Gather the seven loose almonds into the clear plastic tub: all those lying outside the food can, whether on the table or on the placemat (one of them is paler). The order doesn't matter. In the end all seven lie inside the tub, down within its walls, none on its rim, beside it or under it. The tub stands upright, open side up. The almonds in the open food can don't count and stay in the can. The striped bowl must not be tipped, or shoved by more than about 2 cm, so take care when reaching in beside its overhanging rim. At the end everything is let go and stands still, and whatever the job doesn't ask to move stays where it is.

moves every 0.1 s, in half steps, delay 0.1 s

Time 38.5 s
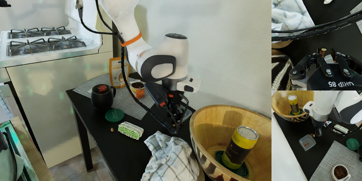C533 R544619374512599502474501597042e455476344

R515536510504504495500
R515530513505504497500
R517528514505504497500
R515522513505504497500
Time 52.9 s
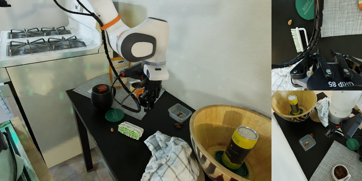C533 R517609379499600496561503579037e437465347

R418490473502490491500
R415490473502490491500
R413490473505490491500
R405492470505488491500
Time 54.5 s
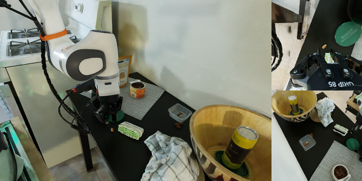C533 R480618366504600494555503584037e427457337

R506534502504492495500
R509524505504492495500
R511520509504492495500
R511520512505492497500
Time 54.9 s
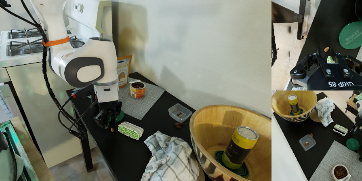C533 R479623365504600494554503584037e430460342

R511518512505492497500
R509518511505492497500
R509516508507494495500
R508512509507494495500
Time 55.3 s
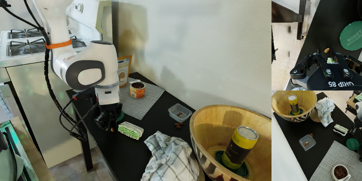C533 R480625365504600494554503584037e432462344

R507508511504492495500
R507502511504492495500
R507500511505492497500
R505500512505492497500
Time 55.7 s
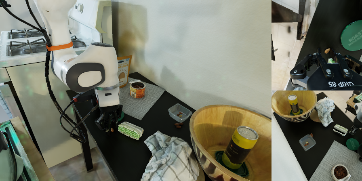C533 R480626365504600494555503584037e433462345

R504500511505492497500
R504500511505492497500
R505500510505492497500
R505500510505494497500
R505500510505494497500
R505500510505494497500
R505500510504492495500
R505500510504492495500
R505498510504492495463
R507498511504492495463
R505500510504492495466
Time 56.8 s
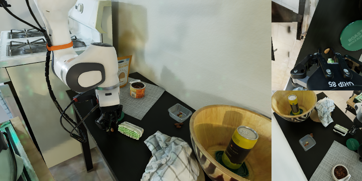C533 R480626365504600494554503584029e433463345

R502500507504492495476
R502500507504492495486
R502500507504492495486
R502500507504492495486
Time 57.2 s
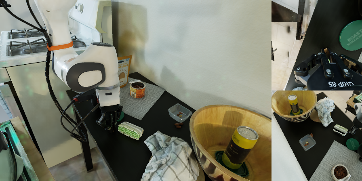C533 R480626365504600494554502584014e433463345

R502500507504492495490
R499500504504494498490
R496500505
R495500503
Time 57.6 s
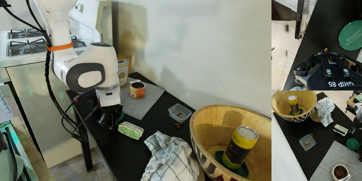C533 R481626366506600495552501585014e433463345

R493482502
R493462502
R501438508
R505418512503502503490
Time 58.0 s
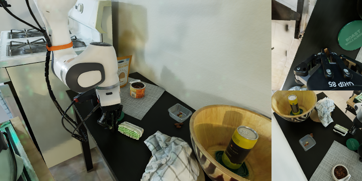C533 R482625366507600496552500586014e432462344

R523416522503506505490
R541420532505512507490
R552434534505512507490
R568448534504514508490
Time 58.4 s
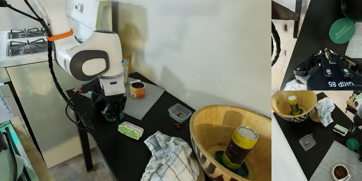C533 R485617369507600497552499585014e428458339

R577462533504514508490
R584468534504514511490
R568480528502510510490
R573488528501510508490
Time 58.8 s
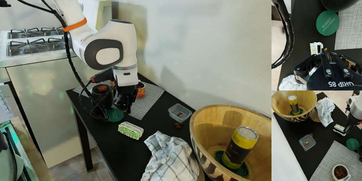C533 R497610375505600501559497581014e429458337

R578496529501510508490
R586496531501510511490
R572498527499508510490
R577500526501510511490
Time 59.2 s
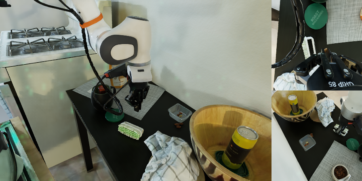C533 R506608378503600502562496578014e432460340

R580500529502510510490
R591500532504510511490
R575500526502508510490
R579504528502510510490
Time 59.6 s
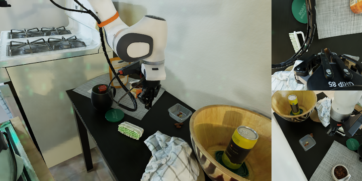C533 R519607382501600503566497575014e438465344

R582506527501510511490
R591506532502510513490
R577506526504508511490
R580512526504510511490
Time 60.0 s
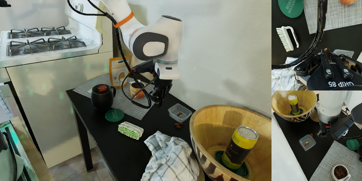C533 R531607386499600504570498571014e444470348

R583516526504510511490
R590516529505512512490
R573514525504510511490
R572522524504510511490
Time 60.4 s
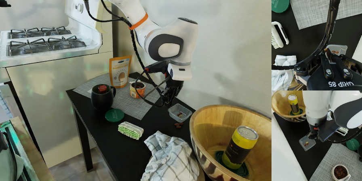C533 R542609389497600506573498568014e451477351

R567528523504510511490
R563528525504510511490
R547522519502508510490
R534526516501508508490
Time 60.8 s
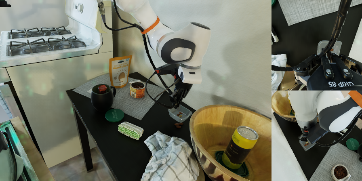C533 R551613391495600508575499566014e458485353

R521526512501508508490
R512526513502508507490
R509524511502508507490
R509516508502508507490
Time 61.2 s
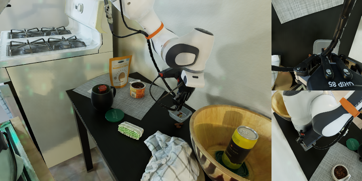C533 R554617392494600507576500565014e461490354

R508512506502506507490
R506510505502506507490
R502512504502506507490
R499514504502506507490
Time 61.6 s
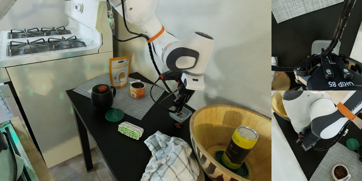C533 R555620393494600507576500565014e462493355

R499510504503506505490
R500504503502506504490
R502498504502506504490
R505496504502506504490
